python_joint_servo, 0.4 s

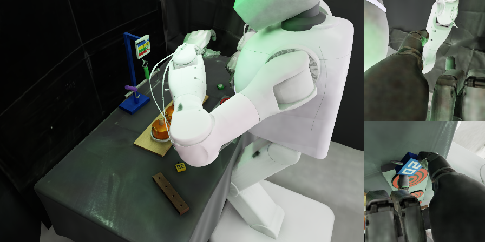R joints 134 -66 -94 113 -107 -30 19, 228 -252 56, -21 23 -95, -75 -66 1, 30, tips -45 -77 198, -43 -117 198, -24 -79 95, -4 -82 90, 15 -87 80. L joints 72 -54 16 121 -92 -4 19, 298 -60 348, -20 -77 -61, 55 -60 58, 47, tips -50 69 198, -48 127 198, -25 78 98, -4 80 93, 15 85 83. Camera -16 879 870, 32 -66 -68, -90 -43 -2
right.servo_j([2.337, -1.149, -1.646, 1.973, -1.863, -0.530, 0.333])
right.gripper.move(0.030)
right.move_thumb(-0.045, -0.077, 0.198)
right.move_index(-0.043, -0.117, 0.198)
right.move_middle(-0.024, -0.079, 0.095)
right.move_ring(-0.004, -0.082, 0.090)
right.move_little(0.015, -0.087, 0.080)
left.servo_j([1.249, -0.935, 0.281, 2.109, -1.608, -0.074, 0.323])
left.gripper.move(0.047)
left.move_thumb(-0.050, 0.069, 0.198)
left.move_index(-0.048, 0.127, 0.198)
left.move_middle(-0.025, 0.078, 0.098)
left.move_ring(-0.004, 0.080, 0.093)
left.move_little(0.015, 0.085, 0.083)

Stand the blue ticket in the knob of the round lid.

right.servo_j([2.447, -1.112, -1.658, 2.010, -1.787, -0.470, 0.364])
right.gripper.move(0.000)
right.move_ring(-0.004, -0.081, 0.090)
left.gripper.move(0.050)
